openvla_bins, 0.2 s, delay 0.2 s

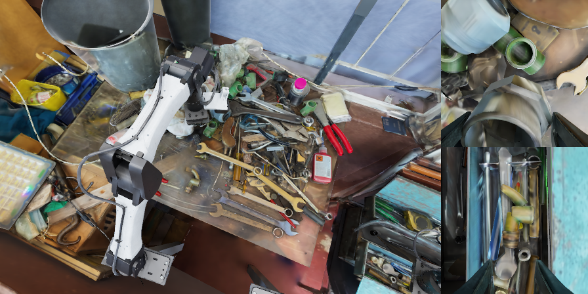R 605 412 641, 41 49 77, -42 85 -31, 35. L -69 -109 708, 6 24 97, 11 96 -24, 64. Camera 753, -1 -37 -93

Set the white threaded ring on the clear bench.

128 128 128 127 128 129 90 128 127 128 128 129 127 61
